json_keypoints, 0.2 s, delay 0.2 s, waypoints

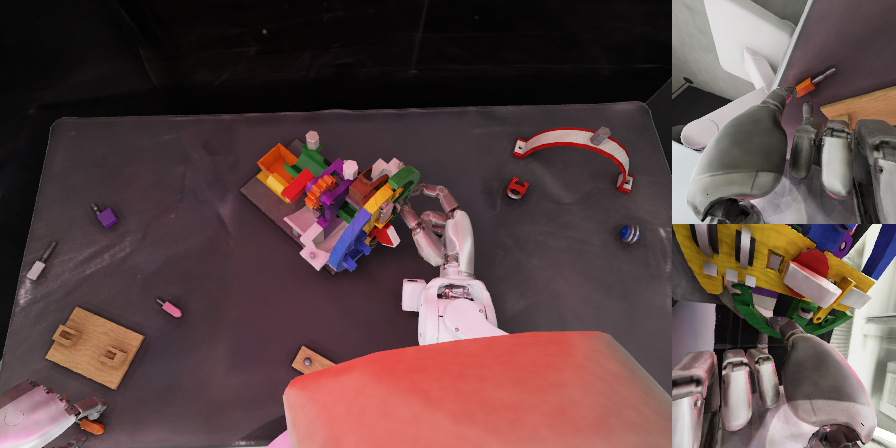R 494 -47 114, 70 71 6, -67 63 39, 13, tips -43 -83 195, -42 -103 195, -25 -78 97, -5 -81 91, 14 -87 81. L 164 449 32, -3 -12 -99, 94 -35 1, 21, tips -45 79 195, -44 108 194, -27 76 99, -5 79 94, 13 84 84. Camera 175 75 803, 37 -1 -93, -3 -100 0
{"right": {"points": [409.8, -132.1, 107.2, 504.9, -57.1, 107.5, 483.1, -36.5, 120.2], "thumb": [-42.9, -83.5, 195.3], "index": [-41.7, -102.7, 194.7], "middle": [-24.8, -77.7, 96.5], "ring": [-4.7, -80.5, 90.7], "little": [13.5, -87.0, 81.4]}, "left": {"points": [167.5, 463.1, 150.9, 183.3, 441.5, 32.1, 144.5, 456.0, 31.5], "thumb": [-44.9, 78.8, 194.7], "index": [-44.0, 108.1, 194.4], "middle": [-26.5, 76.2, 98.7], "ring": [-5.4, 78.8, 93.9], "little": [13.2, 84.3, 83.6]}}

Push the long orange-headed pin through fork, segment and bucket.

{"right": {"points": [409.7, -133.1, 106.7, 501.0, -54.5, 109.2, 486.9, -41.2, 117.3], "thumb": [-43.0, -83.2, 195.4], "index": [-41.7, -102.9, 194.8], "middle": [-24.9, -77.7, 96.4]}, "left": {"points": [165.2, 462.5, 146.9, 181.8, 440.2, 28.0, 139.7, 456.3, 27.6], "thumb": [-44.8, 78.9, 194.6], "index": [-44.0, 107.9, 194.3], "middle": [-26.5, 76.1, 98.8]}}
